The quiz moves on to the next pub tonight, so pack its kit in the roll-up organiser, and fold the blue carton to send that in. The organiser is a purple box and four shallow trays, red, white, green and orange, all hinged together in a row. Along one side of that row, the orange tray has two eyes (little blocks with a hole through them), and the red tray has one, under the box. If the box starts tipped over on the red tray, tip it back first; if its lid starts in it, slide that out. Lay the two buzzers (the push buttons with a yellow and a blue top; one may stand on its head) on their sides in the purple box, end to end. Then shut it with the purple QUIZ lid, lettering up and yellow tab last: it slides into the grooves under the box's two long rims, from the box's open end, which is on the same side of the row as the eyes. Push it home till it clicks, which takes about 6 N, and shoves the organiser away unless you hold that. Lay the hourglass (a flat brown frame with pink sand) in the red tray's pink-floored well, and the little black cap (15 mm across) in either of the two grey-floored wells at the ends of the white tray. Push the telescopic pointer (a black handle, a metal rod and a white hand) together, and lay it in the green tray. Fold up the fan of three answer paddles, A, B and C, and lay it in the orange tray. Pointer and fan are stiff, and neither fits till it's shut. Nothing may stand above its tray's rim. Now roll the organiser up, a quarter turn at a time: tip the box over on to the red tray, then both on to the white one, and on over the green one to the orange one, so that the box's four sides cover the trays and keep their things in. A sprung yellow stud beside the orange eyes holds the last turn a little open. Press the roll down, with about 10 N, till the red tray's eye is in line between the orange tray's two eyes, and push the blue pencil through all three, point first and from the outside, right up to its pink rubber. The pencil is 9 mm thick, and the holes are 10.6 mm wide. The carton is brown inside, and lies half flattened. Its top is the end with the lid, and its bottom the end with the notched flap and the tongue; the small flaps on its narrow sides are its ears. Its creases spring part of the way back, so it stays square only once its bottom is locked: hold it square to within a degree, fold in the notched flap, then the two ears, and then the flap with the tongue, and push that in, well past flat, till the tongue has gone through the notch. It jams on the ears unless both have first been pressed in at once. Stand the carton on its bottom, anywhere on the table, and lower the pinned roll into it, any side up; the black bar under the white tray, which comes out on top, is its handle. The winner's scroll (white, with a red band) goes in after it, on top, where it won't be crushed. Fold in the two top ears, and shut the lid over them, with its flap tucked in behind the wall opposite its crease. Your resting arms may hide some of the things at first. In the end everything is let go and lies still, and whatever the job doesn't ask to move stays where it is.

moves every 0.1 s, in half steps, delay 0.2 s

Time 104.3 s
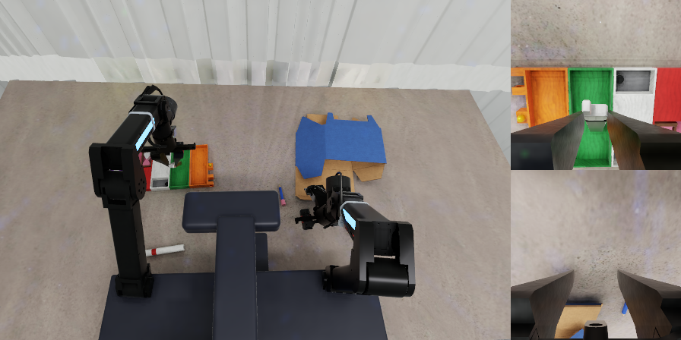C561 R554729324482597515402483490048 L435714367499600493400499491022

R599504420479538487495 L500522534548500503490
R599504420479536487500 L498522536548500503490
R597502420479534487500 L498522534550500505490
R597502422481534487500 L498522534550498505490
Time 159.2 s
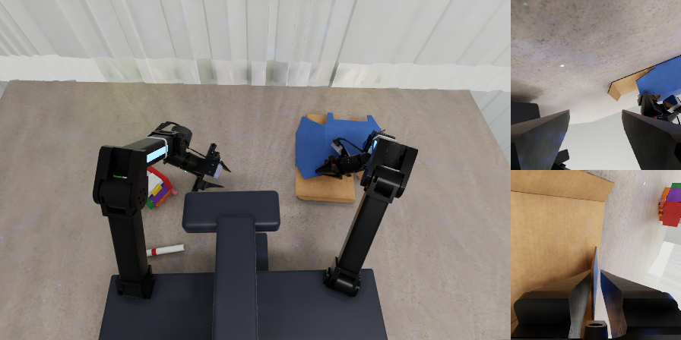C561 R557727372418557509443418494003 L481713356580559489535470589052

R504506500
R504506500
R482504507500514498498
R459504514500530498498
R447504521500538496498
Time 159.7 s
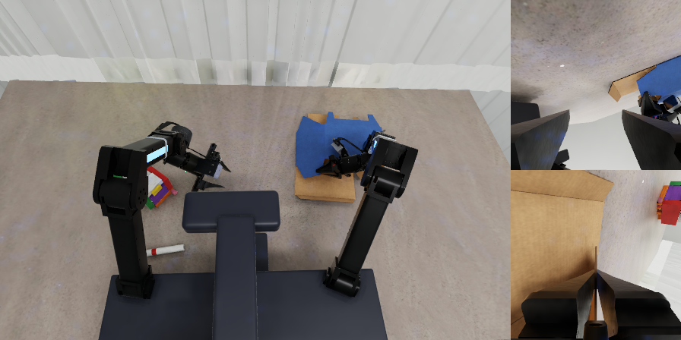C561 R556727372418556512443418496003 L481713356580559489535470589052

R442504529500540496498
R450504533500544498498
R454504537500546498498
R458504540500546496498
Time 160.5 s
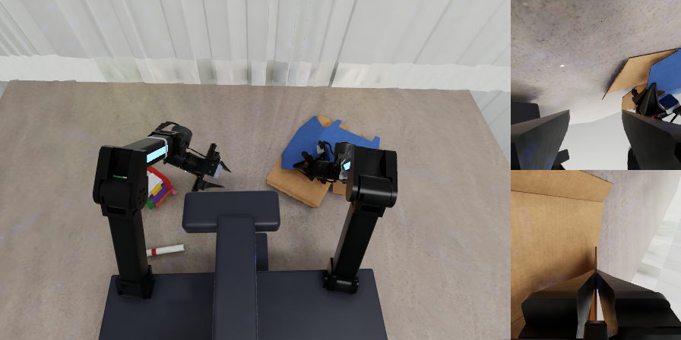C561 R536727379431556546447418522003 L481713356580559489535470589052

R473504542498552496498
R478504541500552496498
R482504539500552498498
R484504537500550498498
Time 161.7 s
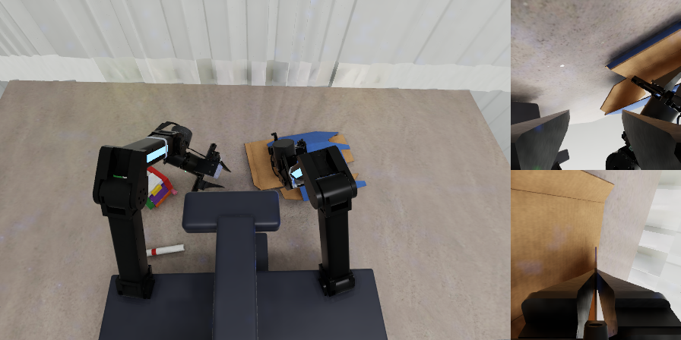C561 R519727398489558581480419555003 L481713356580559489535470589052

R507506522500546498498
R509506513498532498498
R510506509498528498498
R509506511498530496498
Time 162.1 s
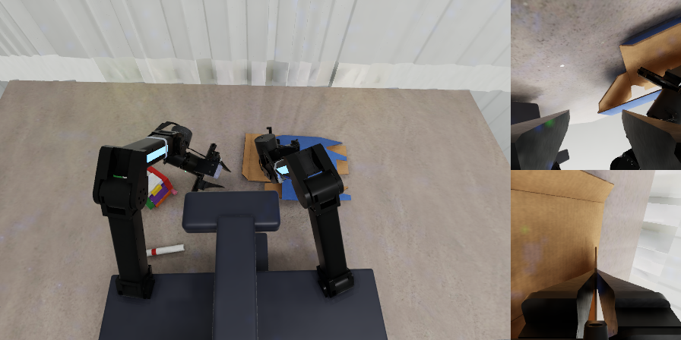C561 R518727403507558581493419558003 L481713356580559489535470589052

R509508511500532496498
R508508508500532496498
R510508509498532496498
R512508507498530496498
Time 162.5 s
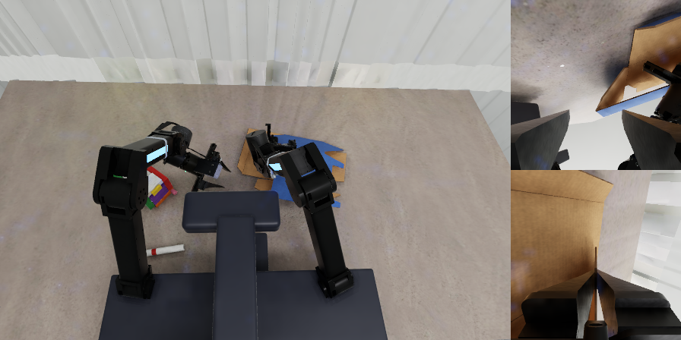C561 R518727405520558579503419558003 L481713356580559489535470589052

R512508501498520496498
R510508495498510496498
R508508494498506496498
R506508494498504496498
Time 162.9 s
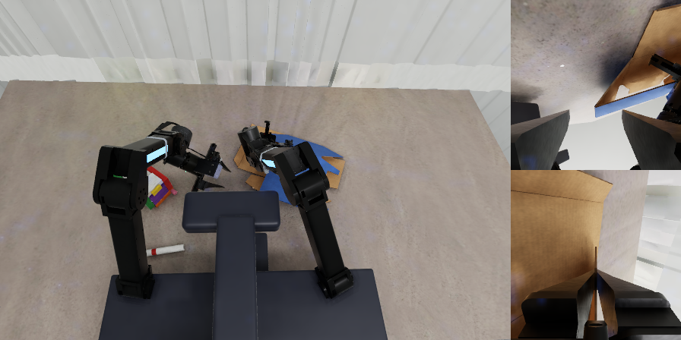C561 R518727407531558576511419557003 L481713356580559489535470589052

R506508494498502494498
R506508494
R506508496
R504506496
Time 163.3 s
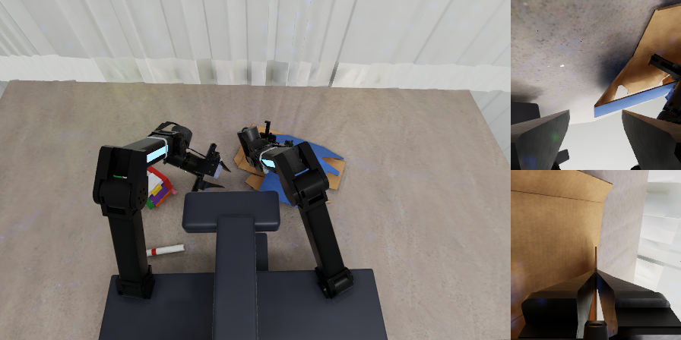C561 R518727407532557576512419557003 L481713356580559489535470589052

R502506496
R502504498
R502504498
R500504498
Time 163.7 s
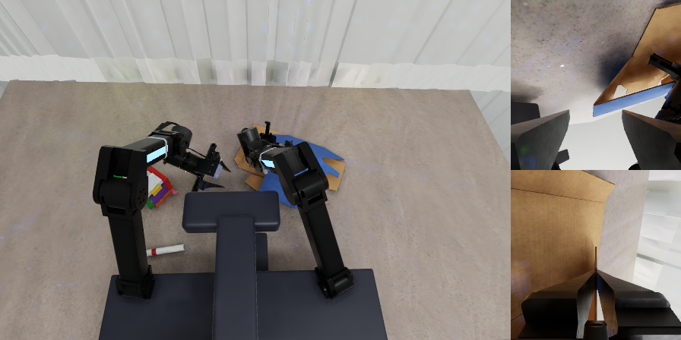C561 R519727407533557575511418557003 L481713356580559489535470589052

hold
R500504498498500502520
R500504498498500502520
R493486486500500502515
R481460477
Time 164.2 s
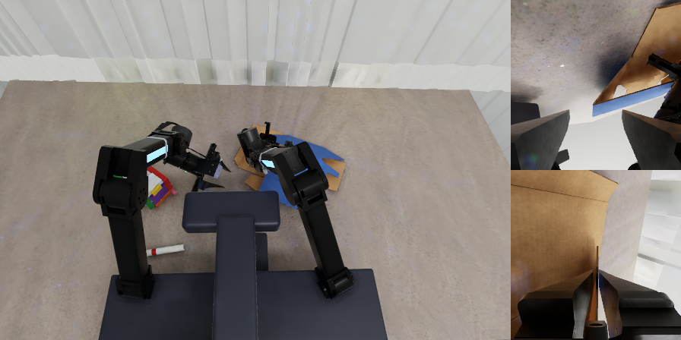C561 R520729406534558574509420559020 L481713356580559489535470589052

R482442471498496500500
R488436471492490496500
R504436470473476486500
R512438469457464479500
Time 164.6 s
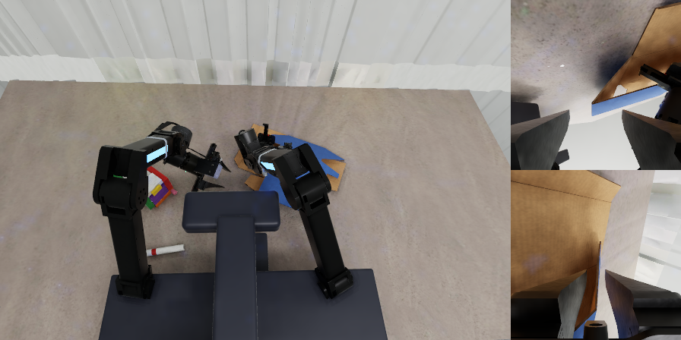C561 R517722400532560573507422562021 L481713356580559489535470589052

R518436469451456475500
R518438467449452475500
R518444465451446479500
R520446461455444483500
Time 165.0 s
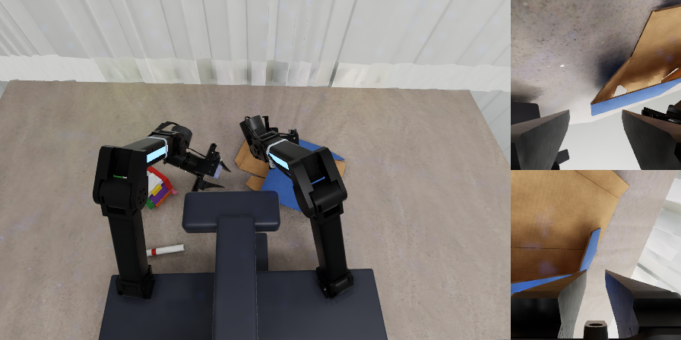C561 R520713396527574562485440578021 L481713356580559489535470589052

R522448461461438490500
R522448459464434496500
R524448459472430500500
R524450459478428505500
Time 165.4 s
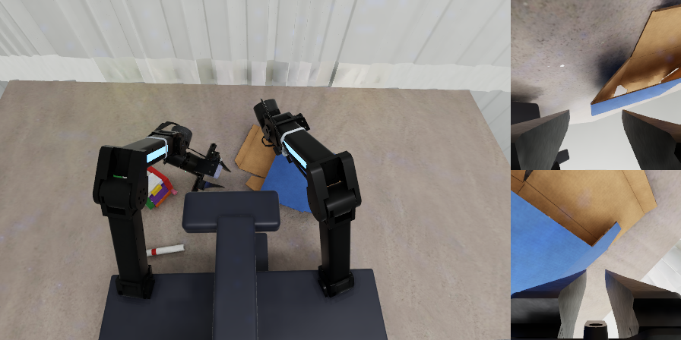C561 R526704388513589543448469580021 L481713356580559489535470589052

R527456458487426511496
R529460456493426516500
R533464456505426516495
R533470454513424519500
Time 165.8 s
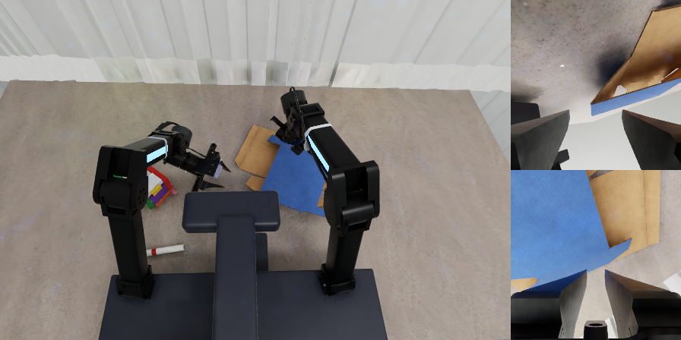C561 R532698381494594533423474559019 L481713356580559489535470589052

R537476452525426520500
R539478452533428520500
R541484452545432517495
R543488452553434515495
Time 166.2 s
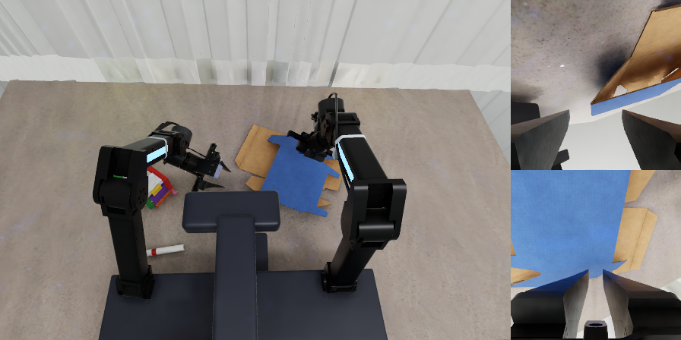C561 R541696370469591529410463521016 L481713356580559489535470589052

R549496447560438508495
R553502445566442504500
R554508439566444496500
R552512437567448490500
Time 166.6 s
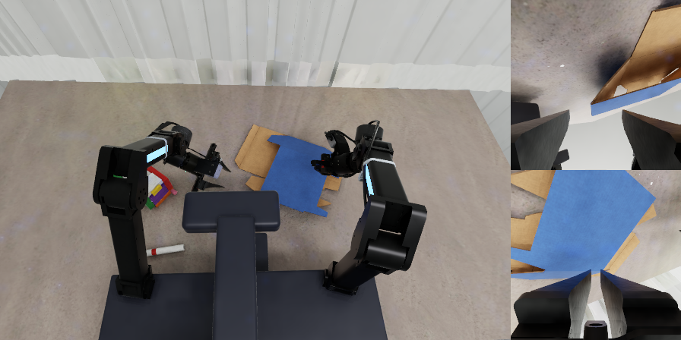C561 R553699356448577537414456473009 L481713356580559489535470589052

R548514433563450484500
R542516428557450479500
R533512420546446469492
R523510411534444462492
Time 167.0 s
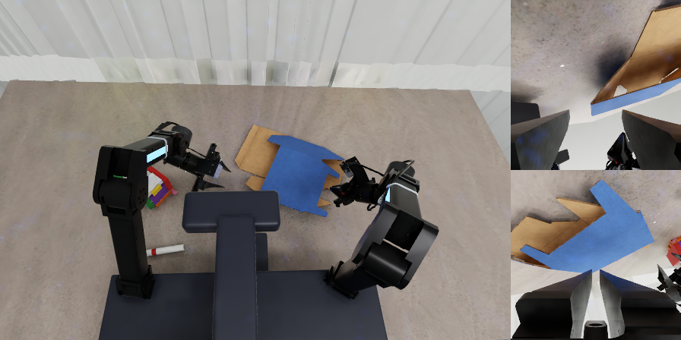C561 R563704343443569545423473443009 L481713356580559489535470589052

R509502444522462473500
R501496478513480489500
R498490502508494498500
R498490504
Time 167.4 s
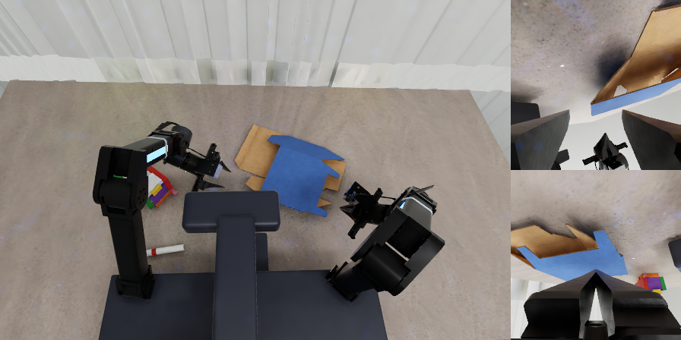C561 R567708330443572541439497421000 L481713356580559489535470589052

R498490506
R498490506
R498490506
R498490504
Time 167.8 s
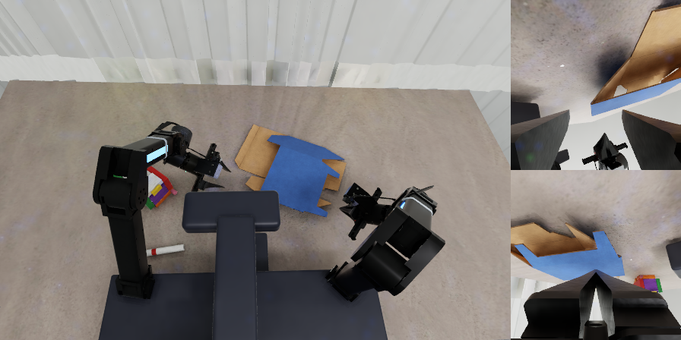C561 R567708330443572541440498420000 L481713356580559489535470589052

R498494504
hold
hold
hold
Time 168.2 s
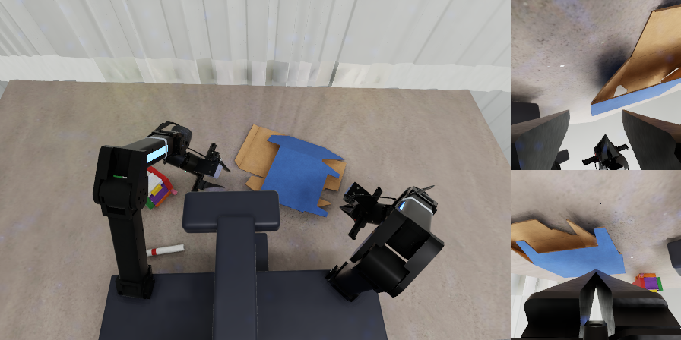C561 R567706330443571542440499420000 L481713356580559489535470589052

L528512504
L556522507500502500500
L564526508
L564524510
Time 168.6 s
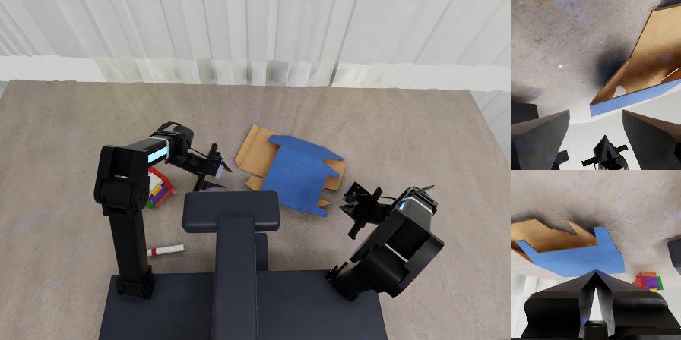C561 R567706330443571542440499420000 L483714356580559488535470589052

L565526514502500500500
L551522513
L540524506
L534526506
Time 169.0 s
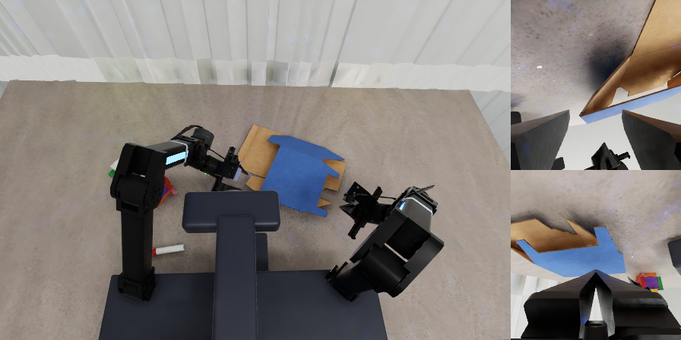C561 R567706330443571542440499420000 L496719357580559486537470588052

L540534502
L542536499
L540534500
L540534502
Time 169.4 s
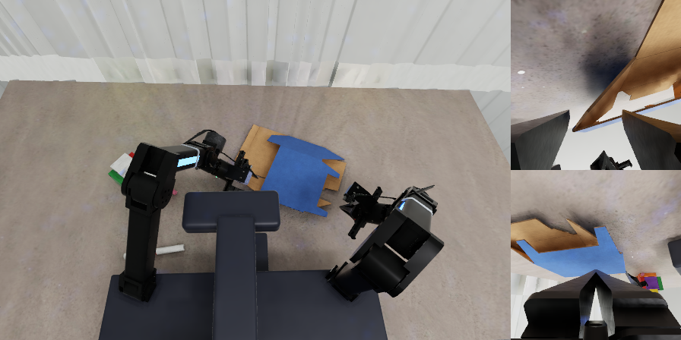C561 R567706330443571542440499420000 L504724356580558485537471588052

L540534502
L542534502
L530520508502498500486
L519508513502498500486
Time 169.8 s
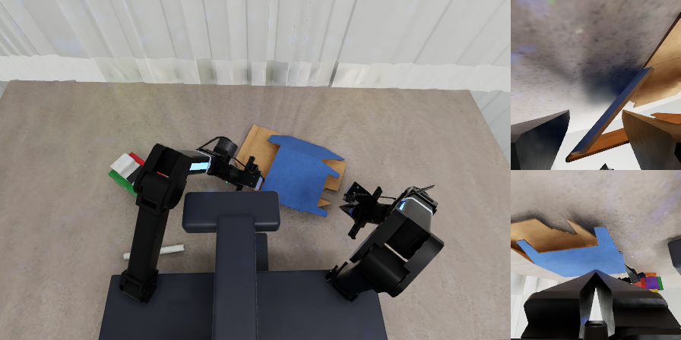C561 R567706330443571542440499420000 L511730355580559485538471588052

L513498523504496500482
L512496527502498502488
L514496529500498502483
L511500523498498504488
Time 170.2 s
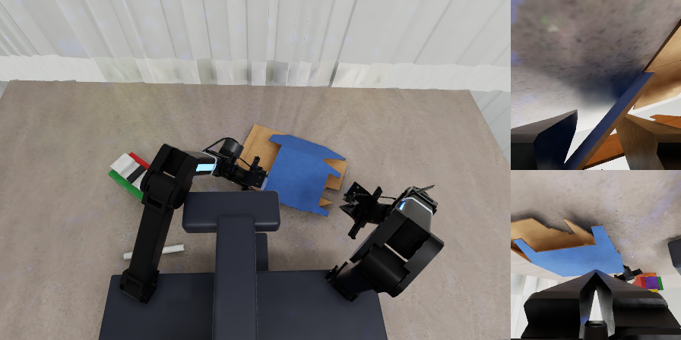C561 R567706330443571542440499420000 L516730358581558487537468587031

L507502520498498506484
L505504520496496508488
L503506522496496508487
L501510520496496508491
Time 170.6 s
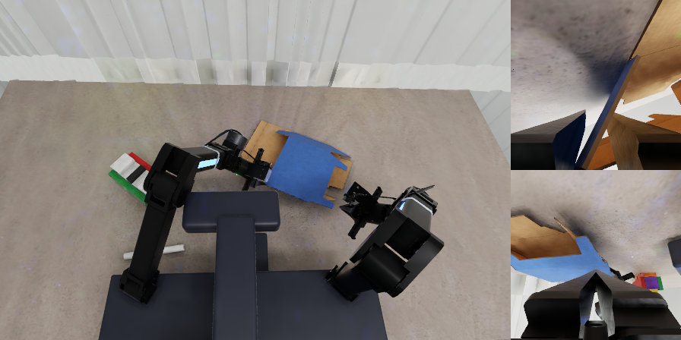C561 R567706330443571542440499420000 L519727362582556487537467587018

L497516510495496510489
L494522502495496510492
L490526497495496510494
L490526495495496510494
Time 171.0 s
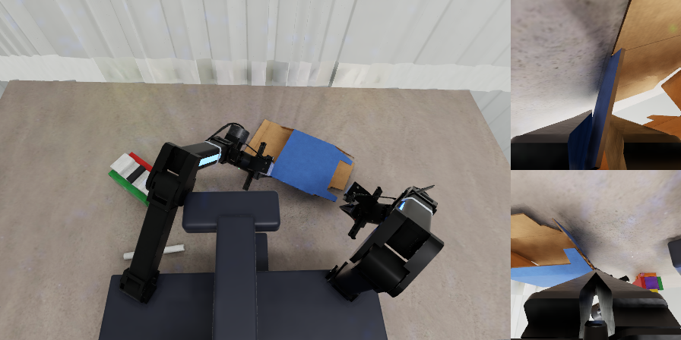C561 R567706330443571542440499420000 L520724366582556487537466587007

L490526495495496510494
L477520487489496513494
L463514476483496515494
L450510465479496517494
L448506463477496517494
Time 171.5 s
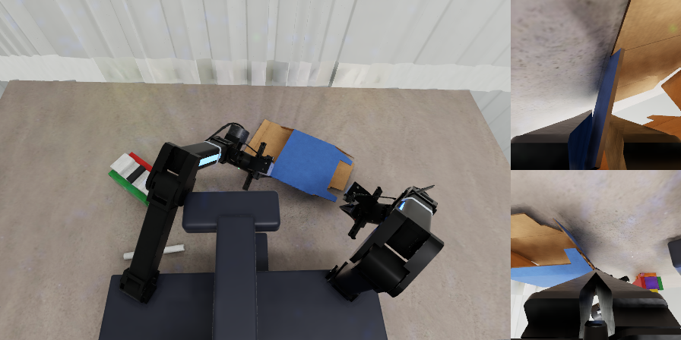C561 R567706330443571542440499420000 L519724365581557486537468587007

L448504465479496517494
L448502465479496517494
L454502471481498517495
L461502478481498517495
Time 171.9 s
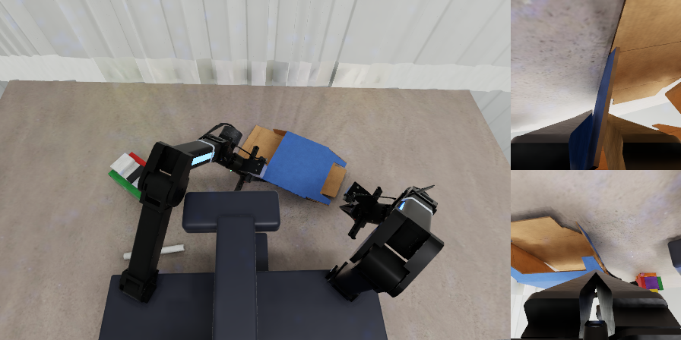C561 R567706330443571542440499420000 L512723360578559481538478590006

L478510499485498517495
L493516514487498519495
L501516522491498515496
L499516522493498514497
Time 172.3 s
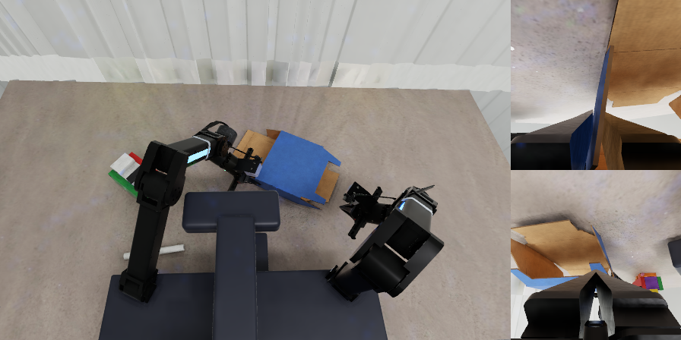C561 R567706330443571542440499420000 L508722358575562475539490592005

L497516522493498514500
L497516520493498514500
L495516516497498510500
L495516518499498510499
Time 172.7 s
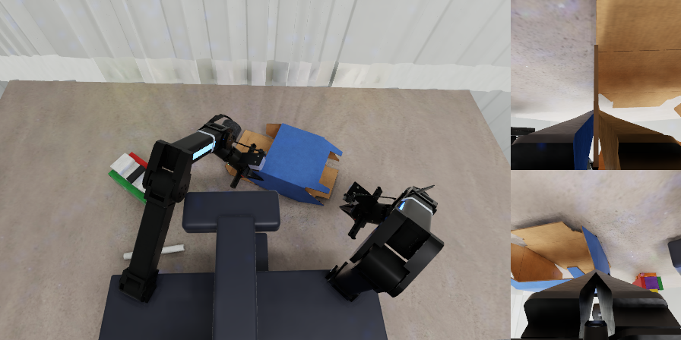C561 R567706330443571542440499420000 L510722361573562471539497592003

L497514522501498510499
L497514524501498510499
L495514518504500508499
L492512508504500508499
